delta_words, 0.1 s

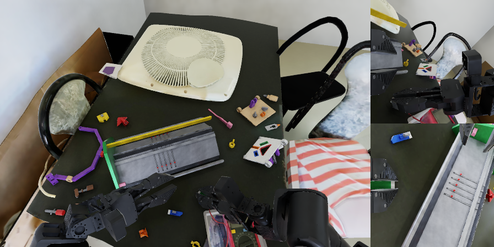R 56 720 213, -56 71 43, 61 0 80, 13. L -45 598 210, 80 27 53, 20 71 -68, 26. Camera 750, 0 82 58, 100 0 0

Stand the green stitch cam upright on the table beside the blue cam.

R tipaway 0 close 13 L right 11 down 4 near 4 tipaway 1 cw 2 tipleft 2 close 2
